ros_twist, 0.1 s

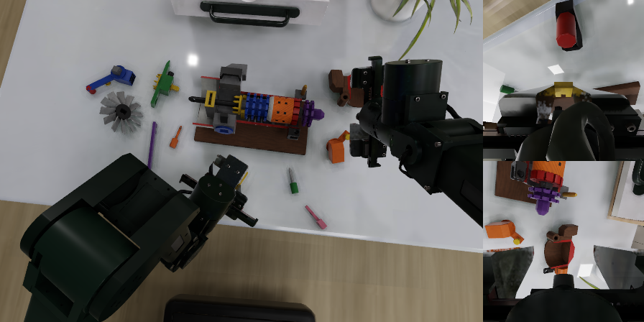R 460 -168 211, 55 11 -83, 82 14 56, 69. L 333 41 39, 55 -31 -78, 49 87 -1, 25. Camera 207 12 773, 24 2 -97, 7 -100 0

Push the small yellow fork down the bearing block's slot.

right_twist: {linear: {x: 0.000, y: 0.000, z: 0.000}, angular: {x: 0.00, y: 0.00, z: 0.00}}
right_gripper: {position: 0.070}
left_twist: {linear: {x: -0.002, y: 0.001, z: 0.026}, angular: {x: 0.00, y: 0.00, z: 0.00}}
left_gripper: {position: 0.000}
